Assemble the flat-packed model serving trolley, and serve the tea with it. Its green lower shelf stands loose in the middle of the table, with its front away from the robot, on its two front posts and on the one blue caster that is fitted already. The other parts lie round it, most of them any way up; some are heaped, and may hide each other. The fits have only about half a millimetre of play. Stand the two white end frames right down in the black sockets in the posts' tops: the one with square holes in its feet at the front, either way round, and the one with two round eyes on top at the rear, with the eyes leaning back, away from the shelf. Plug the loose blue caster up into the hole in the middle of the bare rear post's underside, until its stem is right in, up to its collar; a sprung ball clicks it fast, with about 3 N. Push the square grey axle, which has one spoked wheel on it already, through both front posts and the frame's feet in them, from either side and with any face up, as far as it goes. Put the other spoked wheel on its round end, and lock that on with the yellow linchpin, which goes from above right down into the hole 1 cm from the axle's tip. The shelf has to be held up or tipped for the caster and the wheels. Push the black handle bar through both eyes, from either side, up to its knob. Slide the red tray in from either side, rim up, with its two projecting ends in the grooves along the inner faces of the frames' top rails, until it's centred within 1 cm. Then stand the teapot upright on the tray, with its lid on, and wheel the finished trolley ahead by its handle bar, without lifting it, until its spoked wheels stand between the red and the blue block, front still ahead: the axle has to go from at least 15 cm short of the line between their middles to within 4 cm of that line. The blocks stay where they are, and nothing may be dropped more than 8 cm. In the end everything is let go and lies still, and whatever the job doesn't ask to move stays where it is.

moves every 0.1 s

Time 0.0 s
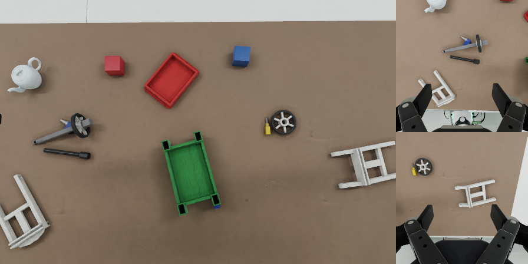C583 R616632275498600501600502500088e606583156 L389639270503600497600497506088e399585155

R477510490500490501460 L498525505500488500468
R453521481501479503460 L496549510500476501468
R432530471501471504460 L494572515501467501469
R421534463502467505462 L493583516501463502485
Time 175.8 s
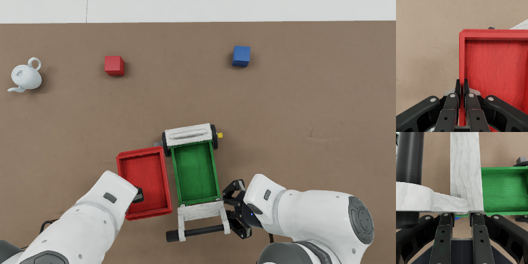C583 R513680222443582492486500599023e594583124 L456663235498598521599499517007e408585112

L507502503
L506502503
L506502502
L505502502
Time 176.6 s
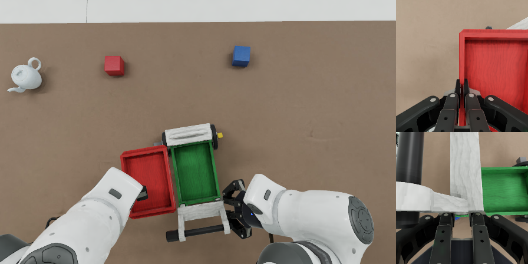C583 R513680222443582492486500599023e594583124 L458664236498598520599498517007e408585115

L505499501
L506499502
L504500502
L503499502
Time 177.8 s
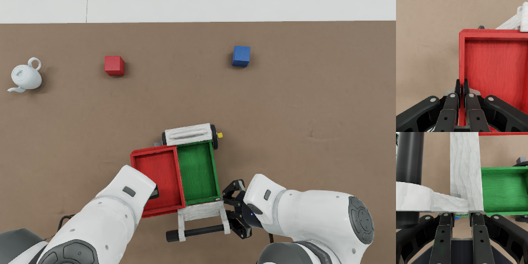C583 R513680222443582492486500599023e594583124 L464664237499598519598498517007e410584118

L506499503
L506499503
L506500503
L506500503
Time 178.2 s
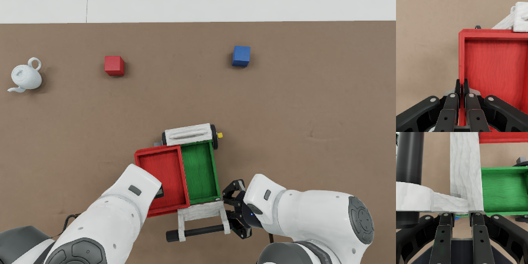C583 R513680222443582492486500599023e594583124 L467664237499598519598497518007e410584119

L506499504
L507499504
L506499504
L506499504
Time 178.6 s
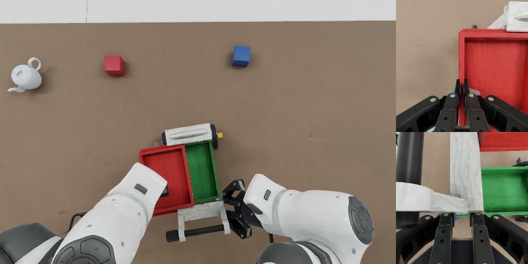C583 R513680222443582492486500599023e594583124 L469664237500598519598497518007e411584121

L506499504
L505499504502501502493
L506499504502501502493
L506499504502501503493
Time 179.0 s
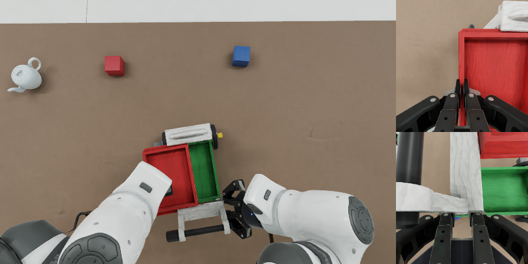C583 R513680222443582492486500599023e594583124 L472664238500598519598496518007e411584122

L506499504502501503493
L507499504502501503493
L507499504502501503493
L506499504502500503493
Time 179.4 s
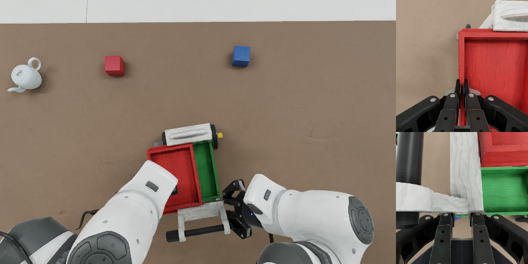C583 R513680222443582492486500599023e594583124 L474664238500598518598496517007e412583124

L507499504502500503493
L507499504502500503493
L506499504502501503493
L506499504502501503493
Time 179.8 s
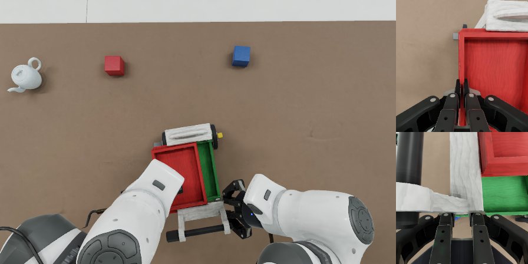C583 R513680222443582492486500599023e594583124 L477664238500598518598496518007e412583126

L506499504502501503493
L505499504502501503493
L506499504502500503493
L507499504502500503493
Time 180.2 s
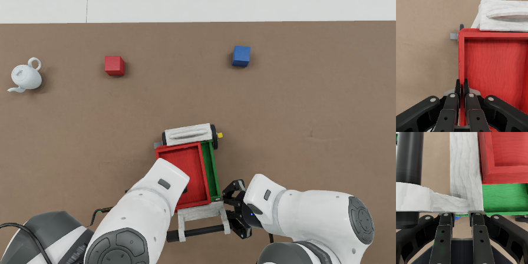C583 R513680222443582492486500599023e594583124 L479664239501598518598496518007e412583128

L506499504502500503493
L507499504502501503493
L507499505502501503493
L506499504502501503493
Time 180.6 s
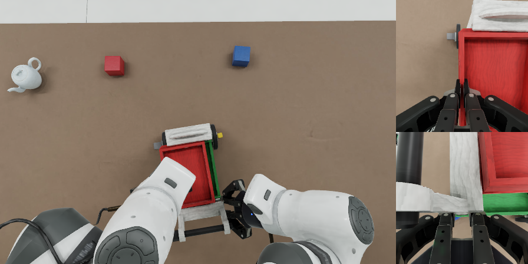C583 R513680222443582492486500599023e594583124 L481664239501598518598496517007e413583129

L506499504502500503493
L507498504502500503493
L506498504502500503493
L507498505502501503493
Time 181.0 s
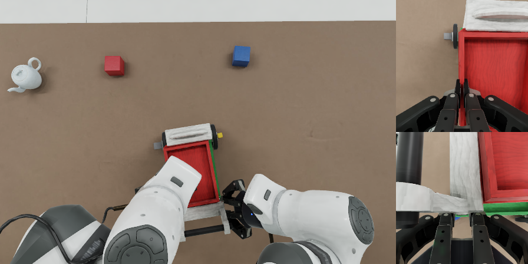C583 R513680222443582492486500599023e594583124 L484664240500598518598496518007e413583131

L507499505503501503493
L507499505503501503493
L504499504503500503493
L501499504502500503493
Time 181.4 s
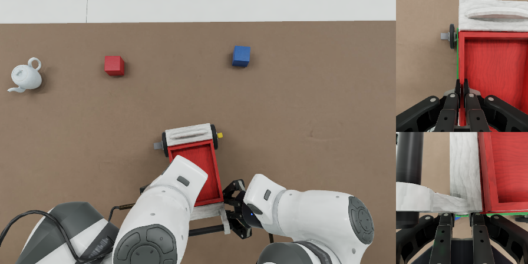C583 R513680222443582492486500599023e594583124 L487664240500598518598496518007e414583133

L499499503502500503493
L497499503502501503493
L497498503503501503493
L497498503503501503493
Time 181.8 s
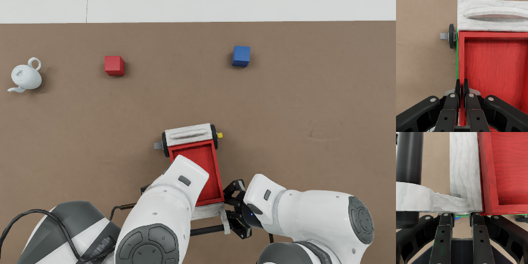C583 R513680222443582492486500599023e594583124 L487664240500598518598497518007e414583134

L497499503503501503493
L497499503
L497499503
L497499503
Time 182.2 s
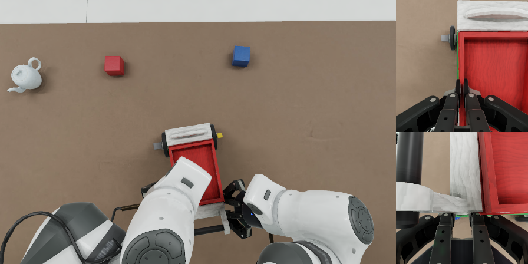C583 R513680222443582492486500599023e594583124 L487664240498598520599499517007e414583134

L497499502
L498499502
L498499502
L498499502
L498499502
L499499501
L499499501
L499499501
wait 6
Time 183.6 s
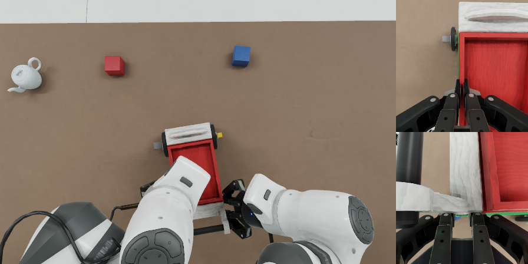C583 R513680222443582492486500599023e594583125 L486664241498598521599499517007e414583134

R500501500500500500515 L500500500500500499515
R500501500500500500515 L500500500500500499515
R500501500500500500515 L500500500500500500515
R500501500500500500509 L500501498499500500505
